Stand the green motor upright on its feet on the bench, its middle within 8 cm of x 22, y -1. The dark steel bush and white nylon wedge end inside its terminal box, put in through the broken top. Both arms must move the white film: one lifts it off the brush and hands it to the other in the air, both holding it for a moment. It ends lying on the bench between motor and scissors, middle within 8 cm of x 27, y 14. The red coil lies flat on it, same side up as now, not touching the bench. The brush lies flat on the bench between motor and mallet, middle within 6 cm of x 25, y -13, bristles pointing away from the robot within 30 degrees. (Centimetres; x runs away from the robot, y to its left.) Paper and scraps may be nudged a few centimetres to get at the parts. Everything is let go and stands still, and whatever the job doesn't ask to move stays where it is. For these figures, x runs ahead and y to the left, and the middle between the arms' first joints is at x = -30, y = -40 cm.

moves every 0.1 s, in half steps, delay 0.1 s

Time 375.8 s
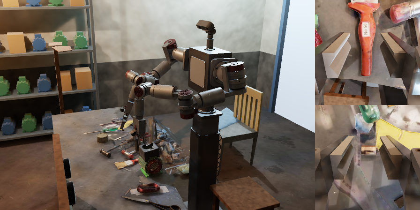C520 R439718735465594500501500600031e493653791 L475710632498600497455501589037e536620611

R500514500 L498472499
R502508501 L498472499
R502506501 L497472501
R500504500 L500472500
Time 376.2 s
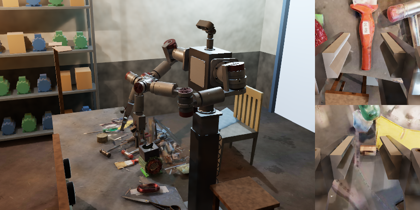C520 R439721735465594500501500600031e494654791 L475704632498600497455501589037e535618610

R500502500499500497493 L500474500
R500500500500500500493 L498474499
R500500500500500500486e510500495 L497476503501504503500
R501500498500500500486 L498476506501508504500
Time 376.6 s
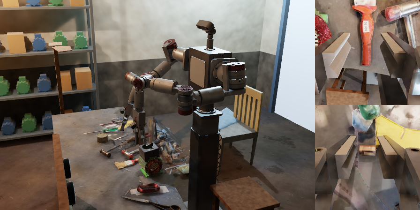C520 R438721736466594501501500600023e494654791 L475699632497600498456501590037e535615610

R500502500500502500488 L498482512499518508500
R500500500500500500488 L496486518500526513500
R500500500500500500493 L495490519501530515500
R502500501500500500493 L495490519501532515500
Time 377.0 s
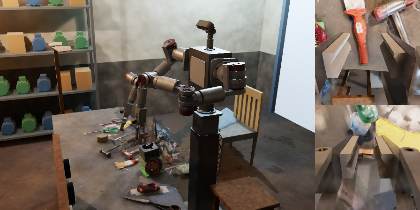C520 R438721736465594501502500600020e494654791 L474695635491600498467499594037e537614606

R501500498500500500493 L497490520499532515500
L495492519499532515500
R501494496 L496492522501532515500
R501490496 L497490520501530515500
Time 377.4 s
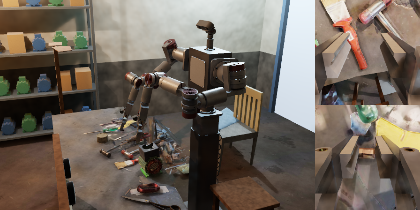C520 R438721736465594501502500600020e494654791 L473693640480598502492497600037e540616600

R502484494 L495490519499530515500
R502480494 L496492518499528515500
R501484496 L498496512501518509500
R501486498 L498496510500516506500
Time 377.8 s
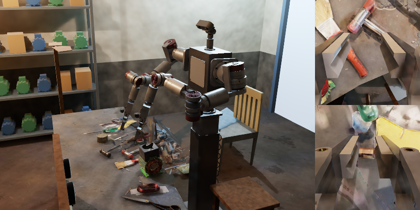C520 R439719736466594501502499600020e494653790 L472690645470595508517497598037e544618595

R501484498 L497494514499520508500
R499484497 L497494514500520511500
R499490497 L497496508502512507500
R501486498 L499494508500514506500
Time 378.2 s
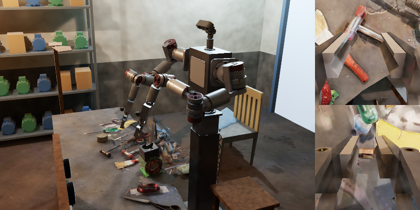C520 R439716735466594501502499600020e494652789 L471689647466593512530499595037e546619592

R501478498 L498488516500522511500
R501474498 L498484512502514507494
R501472498 L499482504499506502494
R499478497 L499480502499504502492
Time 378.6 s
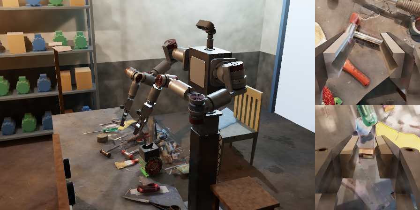C520 R439712735466594501502499600020e493651788 L471687650462591517541500591035e548619590

R499484497 L500482500500500500495
R501490498 L500490500
L499496502
hold
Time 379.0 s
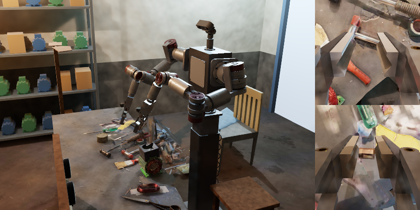C520 R439709735466594501502499600020e492649787 L471684650462591517542501591029e547618590

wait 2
R499500497500494500490e497502503
R500502487498482499490e491506512
R503504475498466499490e484508520
R507504469498452499490e478510526
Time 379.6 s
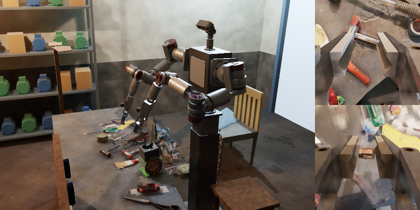C520 R440708731467594497491500600020e491650789 L471684650462591517542501591029e547618590

R515506465498442499490e475512533
R523510466500436500490e471512538
R534512472500432500490e470512542
R542514479499432502490e473514544
